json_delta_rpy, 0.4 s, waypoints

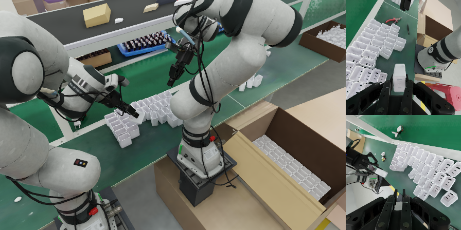R 256 -308 231, -11 65 -75, 37 -67 -64, 18. L 220 -85 181, -24 -54 -81, -92 -13 36, 32. Camera -465 197 901, 57 -41 -71, -58 -81 0

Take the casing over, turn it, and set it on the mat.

{"right": {"position": {"x": 3.9, "y": -91.1, "z": -100.8}, "rotation": {"roll": -28.9, "pitch": 9.9, "yaw": -19.4}}, "left": {"position": {"x": -44.6, "y": 21.7, "z": -61.8}, "rotation": {"roll": 28.8, "pitch": -7.1, "yaw": -11.5}, "grip": 0.00}}
